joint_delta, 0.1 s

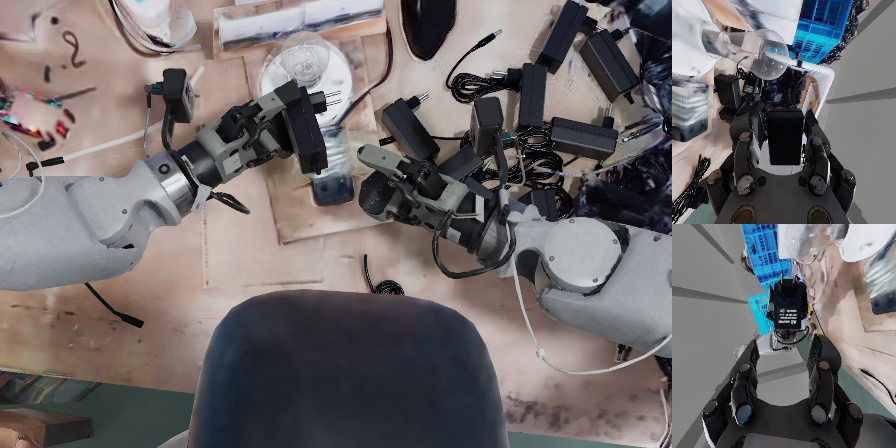R joints 10 -41 -45 -112 83 -28 3, 388 -9 212, 40 90 -19, -24 -10 -97, 69. L joints 2 -45 43 -99 -87 -45 4, 459 80 180, 66 -74 -12, 24 6 97, 53. Camera 142 0 1280, 17 2 -99, 10 -100 0

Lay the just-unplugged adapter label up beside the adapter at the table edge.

R492486503507498495492501 L523501483514488480479458
